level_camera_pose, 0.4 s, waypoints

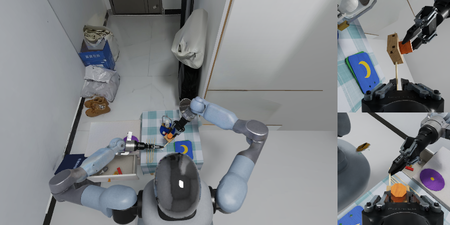R -11 1099 510, -59 73 -35, -68 -21 70, 32. L -63 1137 449, 95 31 7, 31 -87 -39, 12. Camera 1327, -1 84 54, 100 2 0
R497775378441573465432479570032 L484784362595531507531413461012

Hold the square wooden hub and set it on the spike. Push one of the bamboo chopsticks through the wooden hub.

R497775378441573465432479570000 L479783362595531507531413461011
